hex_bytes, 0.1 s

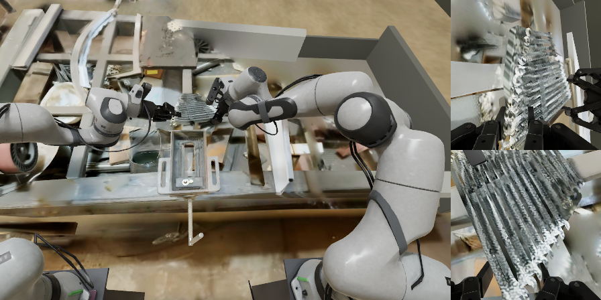R 29 865 698, -37 91 20, 29 -9 95, 60. L -139 863 686, 84 50 22, 53 -85 -7, 29. Camera 1152, 8 85 52, 100 -9 0

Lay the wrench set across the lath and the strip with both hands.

8288077AB7FC7FC808C628108507D1800800800FF9
